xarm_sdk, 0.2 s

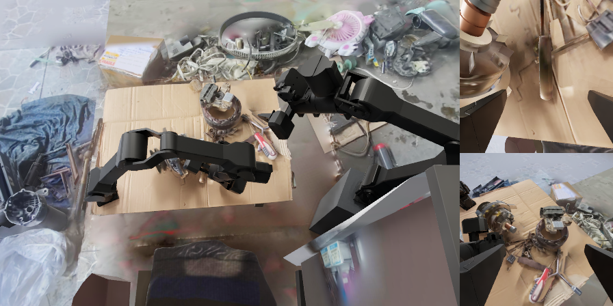R 158 -81 284, 36 70 -62, 89 -46 0, 86. L 51 87 46, 22 42 -88, -27 -84 -47, 86. Camera -282 12 990, 39 1 -92, 1 -100 -1
right.set_servo_cartesian([158.0, -81.4, 284.0, -179.7, -51.5, 62.3])
right.set_gripper_position(850)
left.set_servo_cartesian([50.8, 86.8, 46.1, -151.9, -4.1, -19.7])
left.set_gripper_position(849)

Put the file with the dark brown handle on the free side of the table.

right.set_servo_cartesian([156.2, -85.3, 284.1, -179.7, -51.5, 62.3])
right.set_gripper_position(784)
left.set_servo_cartesian([53.6, 88.9, 42.6, -151.9, -4.1, -19.7])
left.set_gripper_position(458)
